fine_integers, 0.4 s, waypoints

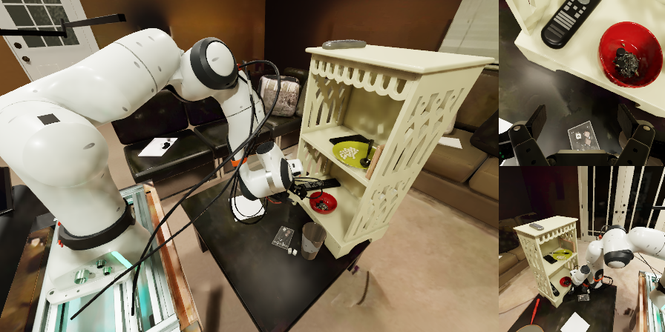R 651 43 174, 47 -5 -88, 23 -96 17, 88. Camera 138 -423 832, 41 70 -59, 85 -52 -2
65132,4347,17394,29125,3989,7252,8760

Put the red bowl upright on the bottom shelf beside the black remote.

63118,3980,19794,29261,3319,7006,8755
